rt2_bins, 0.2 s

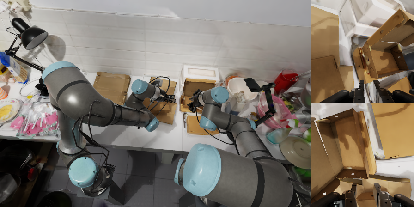R 455 -188 166, 45 25 -86, -88 29 -38, 34. L 479 -83 134, 29 -63 -72, -29 -78 56, 20. Camera -165 -1 1015, 57 2 -82, 7 -100 2

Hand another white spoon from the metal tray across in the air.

0 125 129 127 123 127 137 155 128 130 130 128 131 127 200
